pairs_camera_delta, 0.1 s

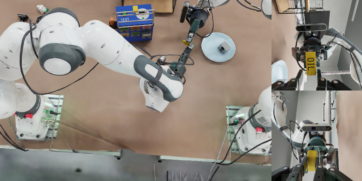R 248 -230 1015, -44 85 -30, 0 34 94, 19. L 256 -200 1006, 53 -80 29, 0 -33 -94, 28. Camera 1061, 0 -34 -94

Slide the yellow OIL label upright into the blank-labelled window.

R: position x=+0 y=-1 z=-1 rotation rx=+0.0 ry=+0.0 rz=+0.2 grip=-19 | L: position x=-1 y=+1 z=+0 rotation rx=+0.1 ry=+0.1 rz=+0.0 grip=-28
